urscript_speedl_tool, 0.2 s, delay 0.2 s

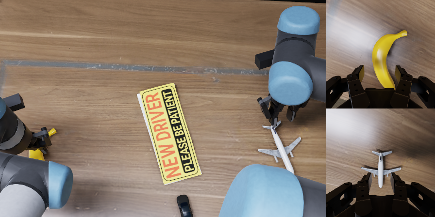R 291 919 360, 11 94 -32, 95 0 31, 36. L -322 940 273, 0 100 -1, 93 0 37, 58. Camera 1025, 0 92 38, 100 0 0

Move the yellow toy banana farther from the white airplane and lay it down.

speedl(in_tool([0.000, 0.000, 0.000, 0.00, 0.00, 0.00]), a=5) # right
rq_move(146) # right
speedl(in_tool([0.000, -0.001, 0.004, 0.00, 0.00, 0.00]), a=5) # left
rq_move(82) # left
